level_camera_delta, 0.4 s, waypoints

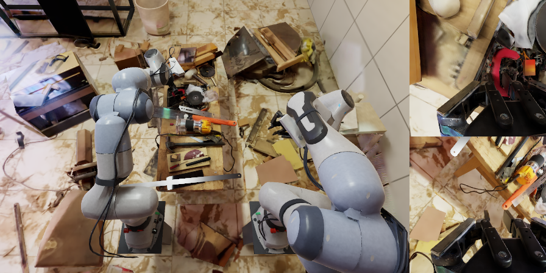R 306 867 502, -44 88 17, -62 -44 65, 30. L -187 1083 915, 23 96 13, 49 0 -87, 22. Camera 1118, 0 88 48, 100 0 0

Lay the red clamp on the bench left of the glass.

R500500500500500500501 L497448475499513502478
